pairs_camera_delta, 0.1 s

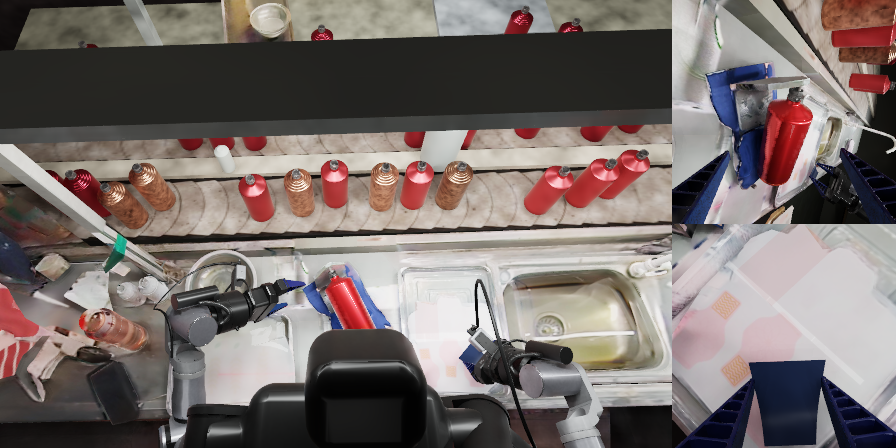R 364 348 1144, -35 7 93, 70 -65 31, 60. L -112 182 1110, 70 -14 70, 50 -60 -62, 103. Camera 1258, -2 -42 -91

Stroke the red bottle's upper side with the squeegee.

R: position x=-23 y=-5 z=-8 rotation rx=-6.8 ry=+0.0 rz=+0.3 grip=-41 | L: position x=+0 y=+0 z=+0
